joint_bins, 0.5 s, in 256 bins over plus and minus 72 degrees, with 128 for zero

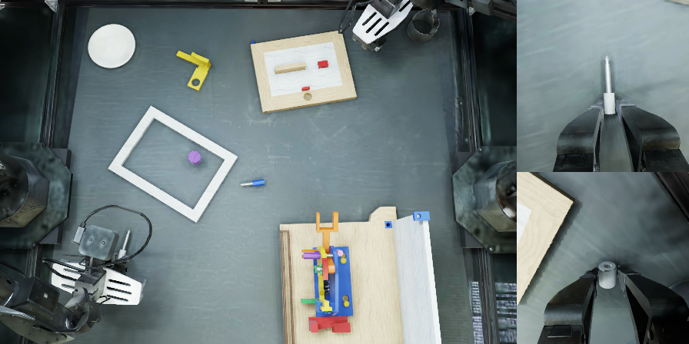R joints -56 22 13 1 54 -11, 332 -236 17, -1 1 -100, 71 -70 -1, 17. L joints -50 8 43 26 60 -144, -118 265 18, 48 -9 -87, -22 -98 -2, 10. Camera -122 3 857, 20 0 -98, 1 -100 0

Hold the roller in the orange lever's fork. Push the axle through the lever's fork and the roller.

130 127 123 165 167 99 49 150 114 124 145 113 184 14
